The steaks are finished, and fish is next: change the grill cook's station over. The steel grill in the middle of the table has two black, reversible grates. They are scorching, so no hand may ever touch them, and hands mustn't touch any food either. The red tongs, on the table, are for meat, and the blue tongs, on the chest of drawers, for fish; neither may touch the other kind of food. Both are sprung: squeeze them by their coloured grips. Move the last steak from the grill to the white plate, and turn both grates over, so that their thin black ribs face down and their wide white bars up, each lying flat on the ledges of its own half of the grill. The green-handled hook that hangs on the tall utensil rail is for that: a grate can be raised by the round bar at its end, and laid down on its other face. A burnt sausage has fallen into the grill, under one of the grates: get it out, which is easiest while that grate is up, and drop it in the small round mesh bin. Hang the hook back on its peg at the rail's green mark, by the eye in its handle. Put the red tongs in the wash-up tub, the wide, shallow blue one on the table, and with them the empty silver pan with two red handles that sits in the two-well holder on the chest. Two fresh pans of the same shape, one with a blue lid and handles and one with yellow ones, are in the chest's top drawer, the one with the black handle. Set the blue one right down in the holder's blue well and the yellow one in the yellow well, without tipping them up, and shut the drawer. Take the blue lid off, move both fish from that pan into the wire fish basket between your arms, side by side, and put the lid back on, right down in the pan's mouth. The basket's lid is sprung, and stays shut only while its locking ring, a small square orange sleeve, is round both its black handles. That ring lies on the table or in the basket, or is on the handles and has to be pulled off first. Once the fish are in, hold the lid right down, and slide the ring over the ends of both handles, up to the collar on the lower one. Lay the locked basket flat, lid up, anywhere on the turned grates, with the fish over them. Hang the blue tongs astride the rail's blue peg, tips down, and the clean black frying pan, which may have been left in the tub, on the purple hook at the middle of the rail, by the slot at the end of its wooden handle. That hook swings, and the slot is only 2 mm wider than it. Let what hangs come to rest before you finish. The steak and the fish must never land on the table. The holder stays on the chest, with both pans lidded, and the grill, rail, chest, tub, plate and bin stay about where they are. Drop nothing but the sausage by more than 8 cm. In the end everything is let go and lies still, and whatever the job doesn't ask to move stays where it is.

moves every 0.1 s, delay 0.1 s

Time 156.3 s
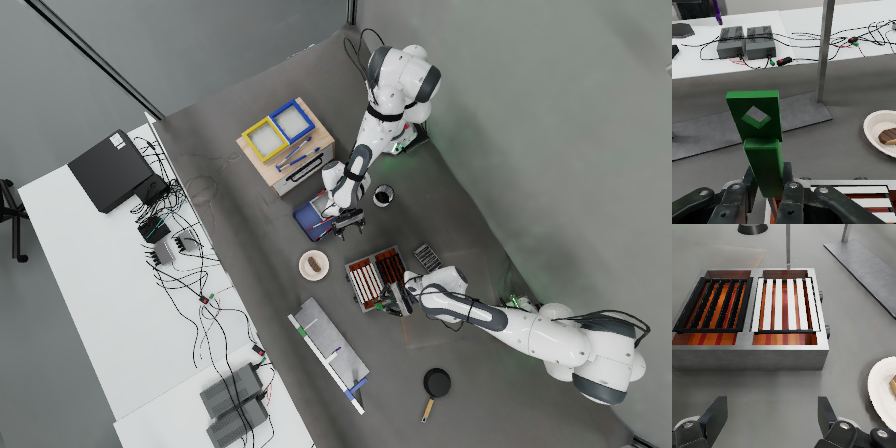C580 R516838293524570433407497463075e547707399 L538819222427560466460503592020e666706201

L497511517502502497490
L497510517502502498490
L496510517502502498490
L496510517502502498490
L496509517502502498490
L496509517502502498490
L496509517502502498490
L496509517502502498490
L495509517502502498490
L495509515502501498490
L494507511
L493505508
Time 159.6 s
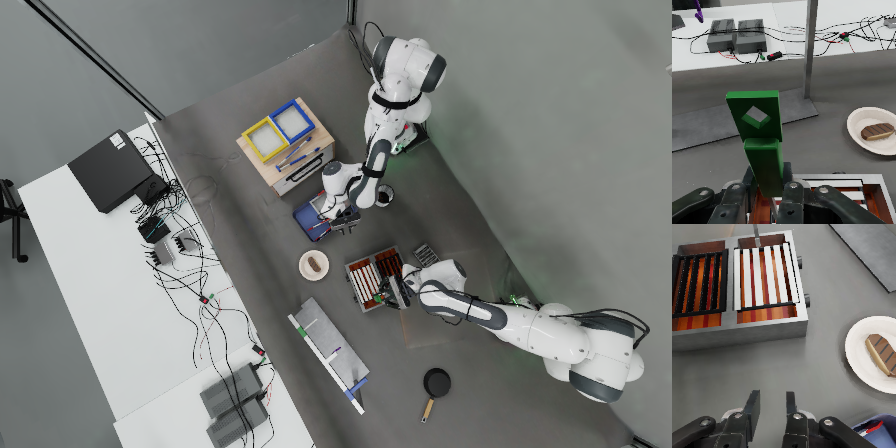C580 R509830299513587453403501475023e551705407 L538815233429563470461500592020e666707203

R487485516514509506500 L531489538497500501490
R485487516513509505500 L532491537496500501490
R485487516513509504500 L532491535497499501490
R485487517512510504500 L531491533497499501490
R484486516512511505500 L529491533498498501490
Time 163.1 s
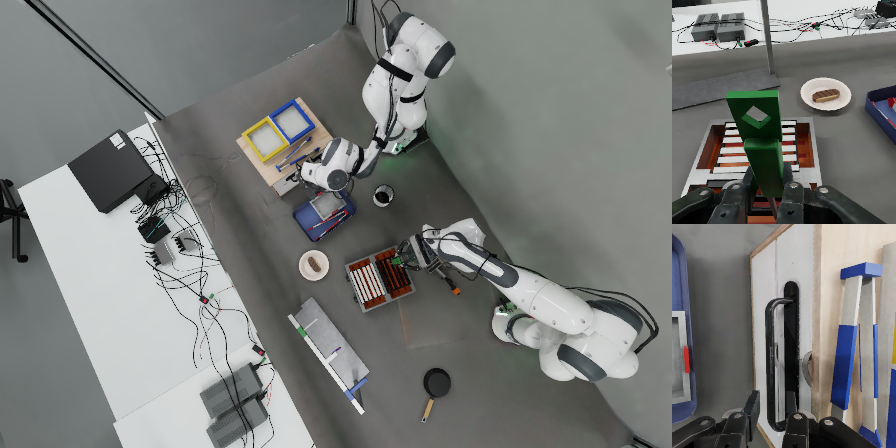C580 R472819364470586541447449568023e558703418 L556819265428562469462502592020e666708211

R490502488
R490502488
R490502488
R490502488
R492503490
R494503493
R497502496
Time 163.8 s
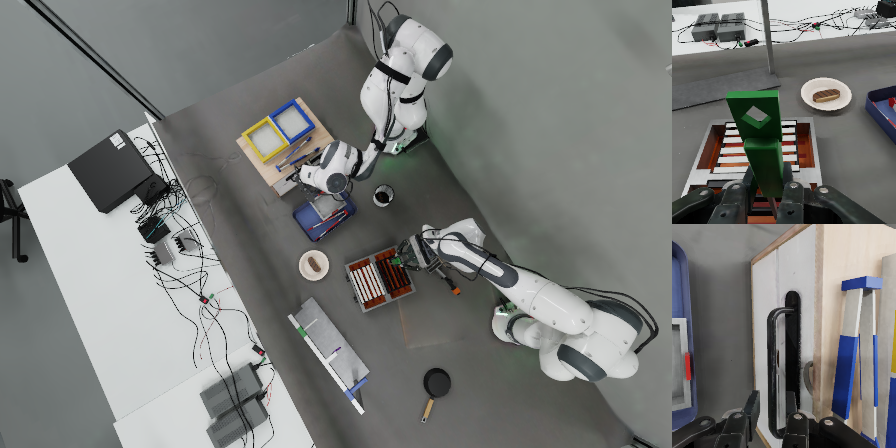C580 R470819361469585542447448567023e556703417 L556819265428562469462502592020e666708211

hold
hold
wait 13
L500502500
L500505500
L500507500
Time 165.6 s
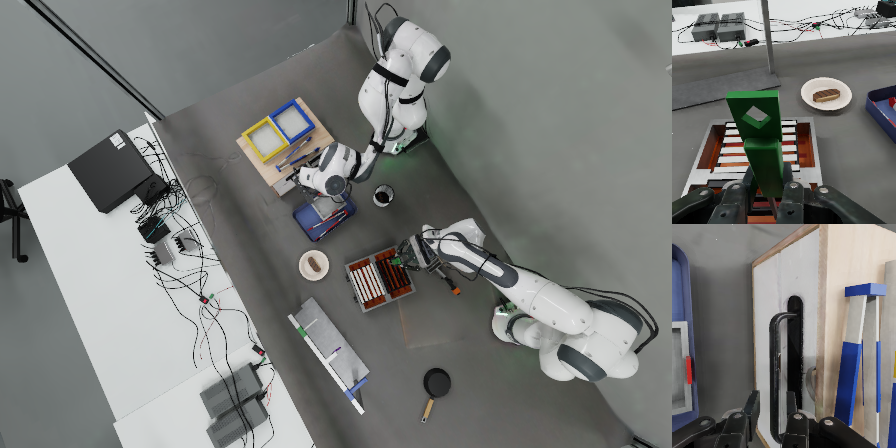C580 R470819361469585542447448566023e555703415 L557819265428562469462502592020e666708211

L500509500
L499511501
R501501501 L499513502
R501502501 L498515502
R501502501 L498516502
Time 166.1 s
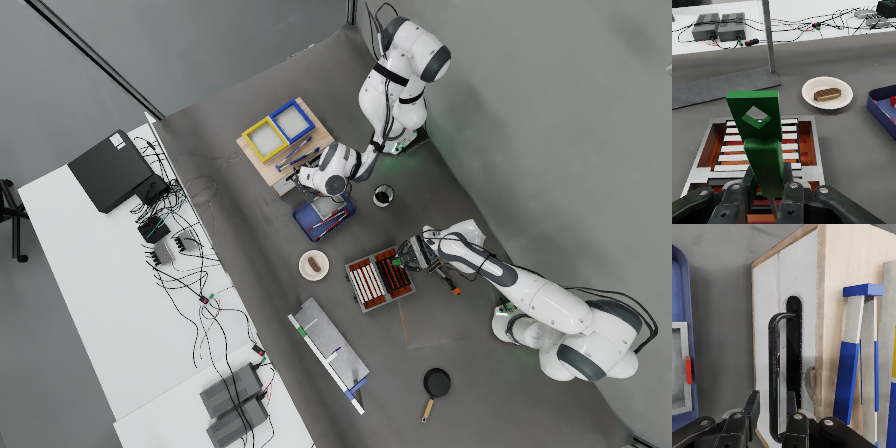C580 R470819361469585542447447566023e555703416 L557821265427561469462502592020e665708211

R501502501 L497516502
R501501501 L497513502
L497513502
L497514503
L497513503
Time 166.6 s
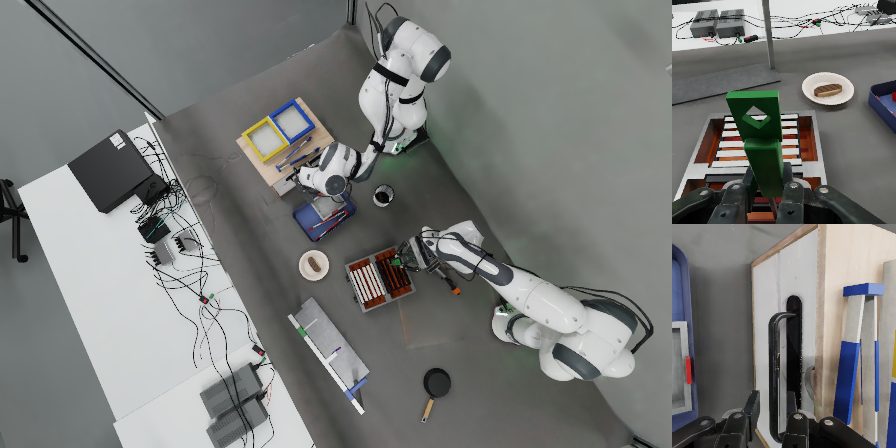C580 R470819361469585542447447566023e555703416 L557824265428562469462502592020e663709212

L497514503
L497514503
L497513503
L497511504
L497508504
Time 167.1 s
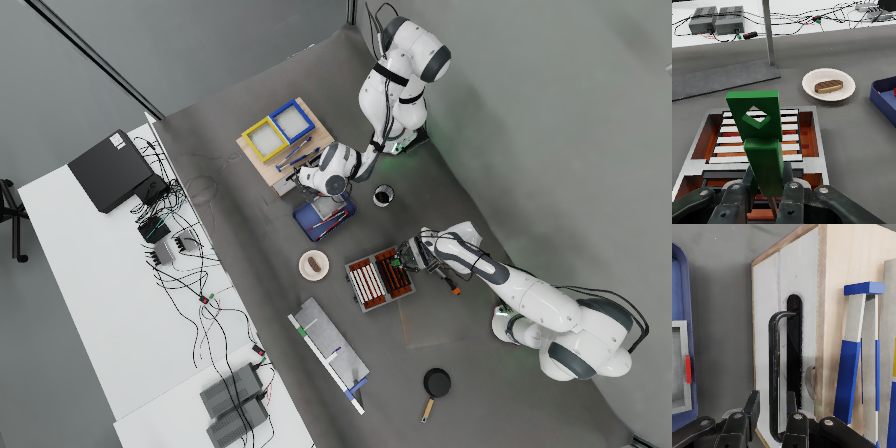C580 R470819361469585542447447566023e555703416 L557828264428562469462502592020e661710212

L497506504
L496505504
L496504504
L496504504
L496504504
L496504504
L496504504
L496504504
L497504504
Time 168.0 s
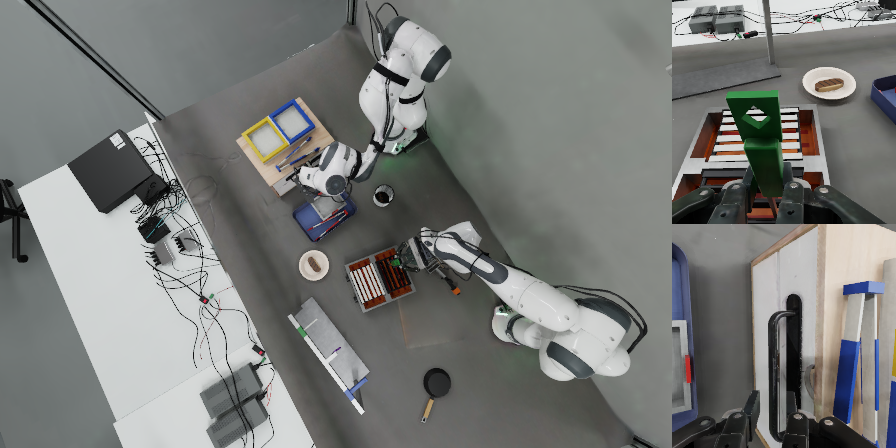C580 R470819361469585542447447566023e556703416 L557828265428562469462502592020e660710212

L497503503
L498501501
hold
hold
L500498499
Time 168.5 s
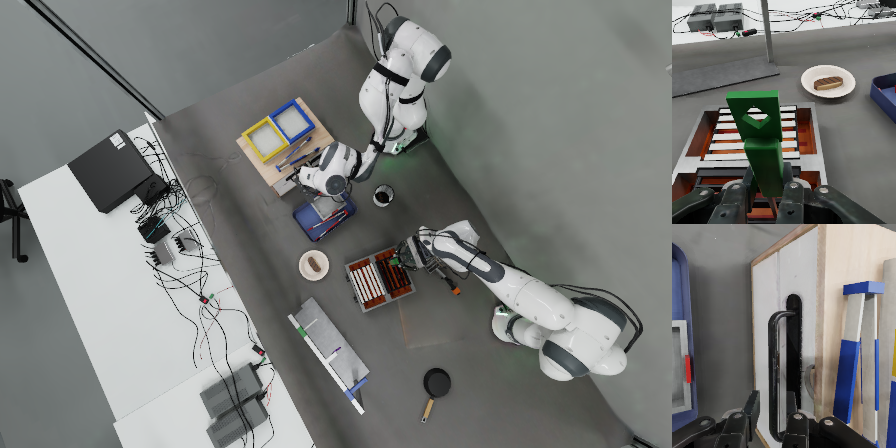C580 R470819361469585542447447566023e555703416 L556830265428562469462502592020e659711213

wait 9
R498510504 L499499504
R495520508 L496500508
R493527512 L495500513
R492532513 L494501516
R492530510 L493504519
R492526507 L493506520
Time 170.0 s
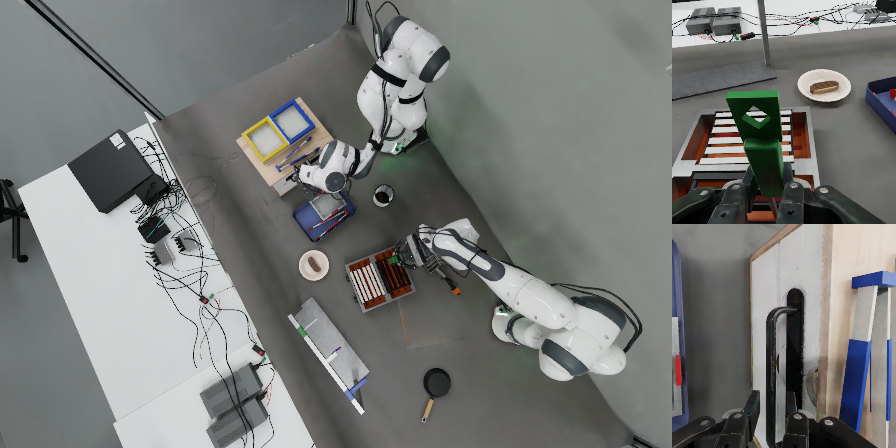C580 R469826365468585541446448566023e554703416 L555828268427561468462502592020e658712214

R492523504 L494505517
R491521503 L495505513
R493516501 L498505507
R494512500 L499505505
R495509498500502501477 L499498505
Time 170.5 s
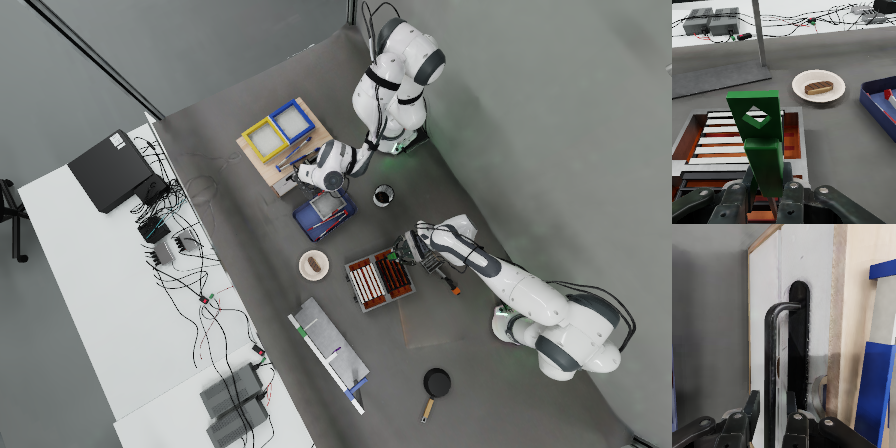C580 R467831367469585541445448566023e552704414 L554829271427561469461501592020e656713215

R496507498500502501477 L499491505
R496506498500502501479 L499485505
R495506500501501500492 L500478505
R495505501e493501495 L500465507
R494506503 L500451509
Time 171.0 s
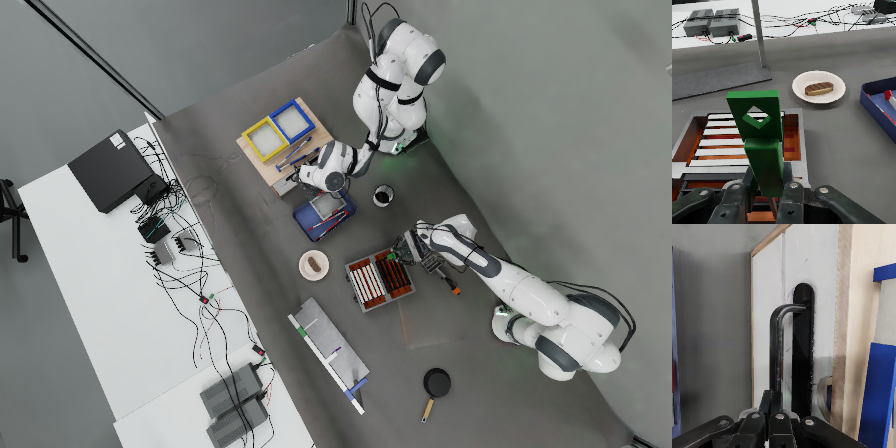C580 R468830366467585541446448566001e552704414 L553827271427561468461502592020e657713215

R494506503 L501456508
R494506503 L502451509
R494506503 L503450509
R494506503 L504461505
R499506497 L503459504
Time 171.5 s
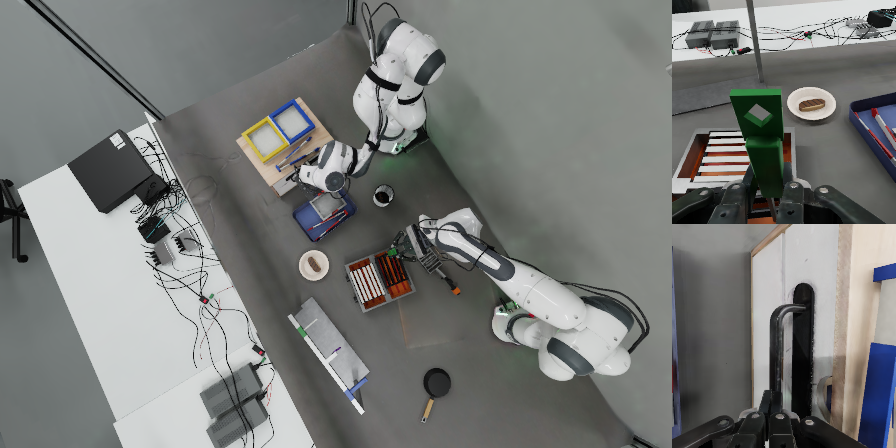C580 R468830366467585541446448566001e552704414 L551811275426560469461501592020e663710213

R503506492 L503457504499500497490
R507506486 L501458509499500497490
R511506480 L499458513499500497490
R518506472 L498462518499500497490
R523506466501503499500 L497467520499500497490
